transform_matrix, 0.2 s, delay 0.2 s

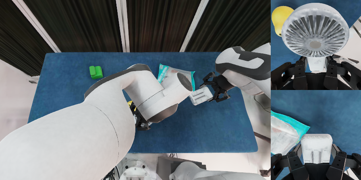R 392 -328 125, -11 32 -94, -90 -44 -4, 63. L 233 30 154, -23 49 -84, -91 -42 0, 38. Camera 112 7 857, 36 2 -93, 4 -100 -1
right matrix: 0.423 -0.899 -0.112 0.392 -0.841 -0.436 0.319 -0.328 -0.336 -0.040 -0.941 0.125; gripper: 0.063
left matrix: 0.354 -0.905 -0.235 0.233 -0.760 -0.425 0.492 0.030 -0.545 0.004 -0.838 0.154; gripper: 0.038

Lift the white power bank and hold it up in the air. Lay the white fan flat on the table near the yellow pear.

right matrix: 0.408 -0.903 -0.139 0.416 -0.854 -0.431 0.292 -0.378 -0.323 0.000 -0.946 0.124; gripper: 0.023
left matrix: 0.348 -0.904 -0.250 0.232 -0.727 -0.428 0.537 -0.025 -0.592 -0.005 -0.806 0.138; gripper: 0.000
